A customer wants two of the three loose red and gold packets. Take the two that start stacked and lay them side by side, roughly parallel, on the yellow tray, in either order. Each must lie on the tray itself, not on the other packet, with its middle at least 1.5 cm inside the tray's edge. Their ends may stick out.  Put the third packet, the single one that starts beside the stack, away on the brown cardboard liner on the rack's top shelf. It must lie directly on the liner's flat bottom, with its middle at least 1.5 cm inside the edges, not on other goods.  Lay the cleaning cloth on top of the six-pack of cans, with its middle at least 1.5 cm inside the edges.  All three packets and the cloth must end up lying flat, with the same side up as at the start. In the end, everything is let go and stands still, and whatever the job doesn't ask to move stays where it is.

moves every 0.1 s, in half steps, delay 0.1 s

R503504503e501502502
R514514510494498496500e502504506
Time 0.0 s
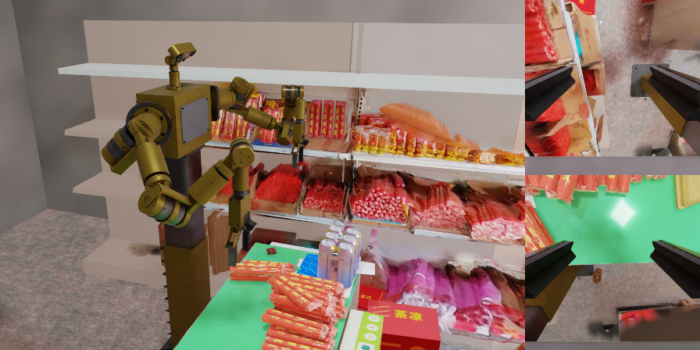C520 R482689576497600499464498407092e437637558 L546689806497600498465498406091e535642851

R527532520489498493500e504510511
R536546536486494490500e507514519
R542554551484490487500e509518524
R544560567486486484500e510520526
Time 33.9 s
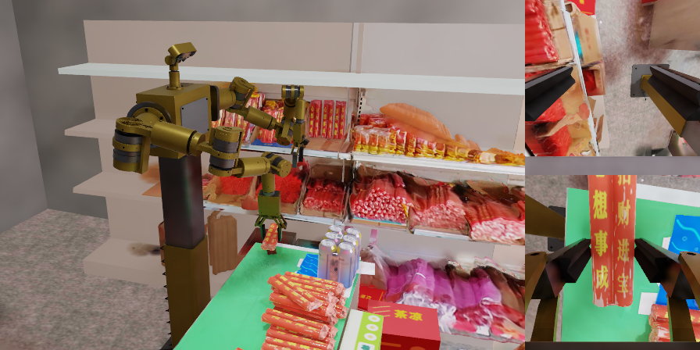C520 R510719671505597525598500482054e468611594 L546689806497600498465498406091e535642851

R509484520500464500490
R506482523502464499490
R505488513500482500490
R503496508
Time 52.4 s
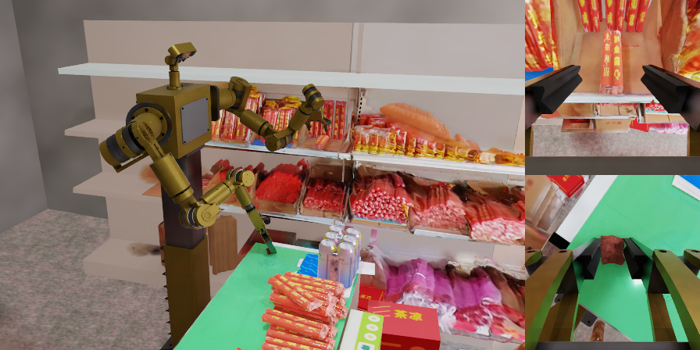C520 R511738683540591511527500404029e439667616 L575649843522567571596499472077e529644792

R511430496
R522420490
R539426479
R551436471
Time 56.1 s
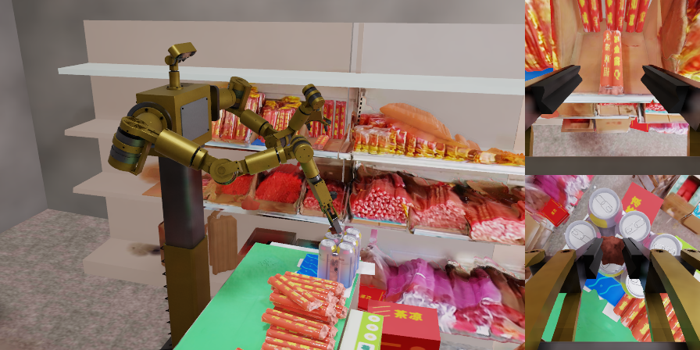C520 R571693642541591512527501404026e470624610 L575649843522567571596499472077e529644792

R499516498
R498514501
R498508501500500500539
R498504501500500500539
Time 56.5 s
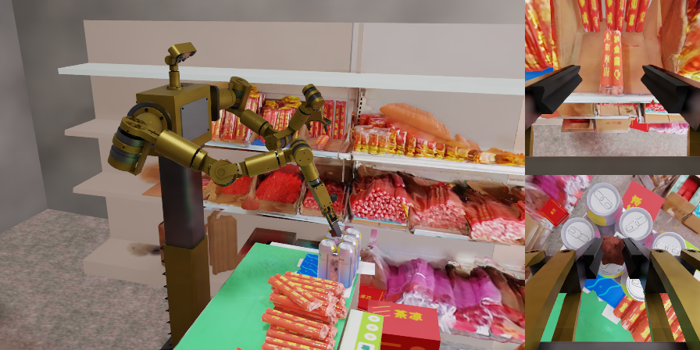C520 R571696642541591512527501404030e470625610 L575649843522567571596499472077e529644792

R499502498500500500529
R500500500500500500510
hold
hold
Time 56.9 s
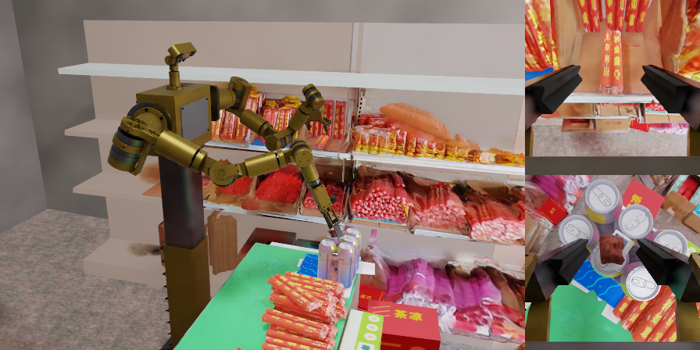C520 R571696642541591512527501404063e469625610 L575649843522567571596499472077e529644792

hold
R500476500
R500450500
R485418493
R466400489
R481436488
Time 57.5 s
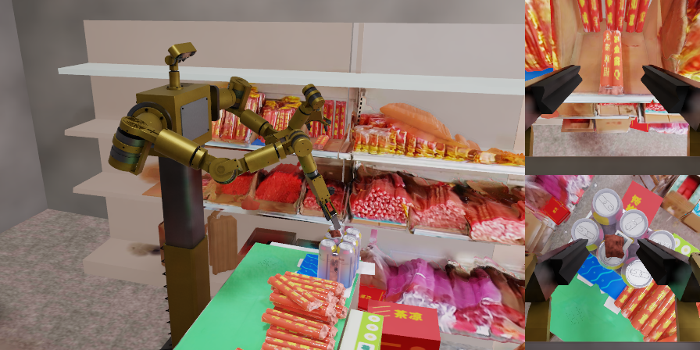C520 R567686641539591512527501404063e470623608 L575649843522567571596499472077e529644792

R497480492
hold
hold
hold
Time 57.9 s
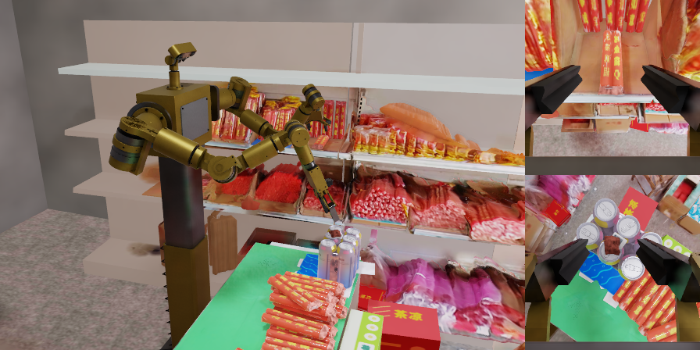C520 R566679640541591512527500404063e470621606 L575649843522567571596499472077e529644792

hold
hold
hold
hold
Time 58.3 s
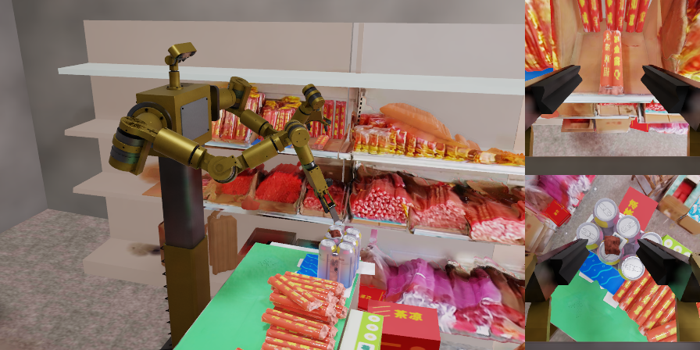C520 R566679640541591512527500404063e470621606 L575649843522567571596499472077e529644792

hold
hold
hold
hold
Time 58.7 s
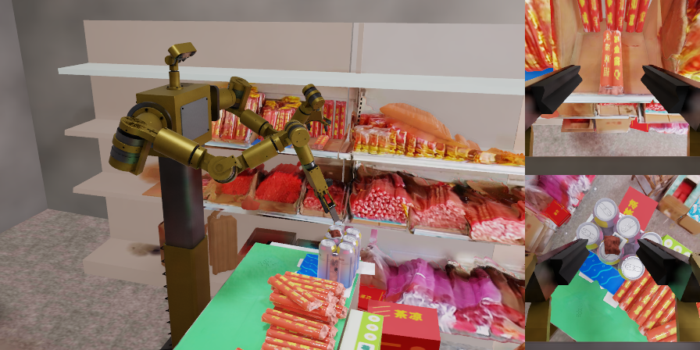C520 R566680640541591512527501404063e470621606 L575649843522567571596499472077e529644792

hold
hold
hold
hold
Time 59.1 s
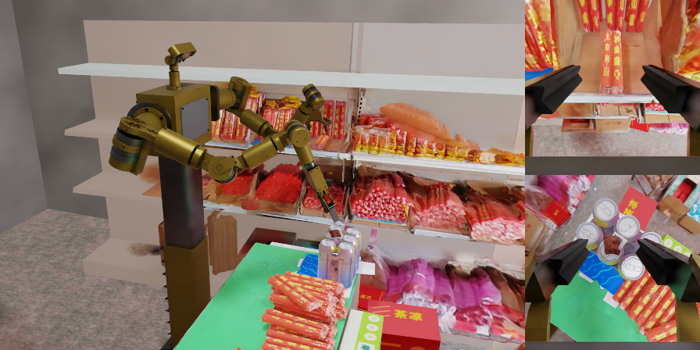C520 R566680640541591512527501404063e470621606 L575649843522567571596499472077e529644792

done
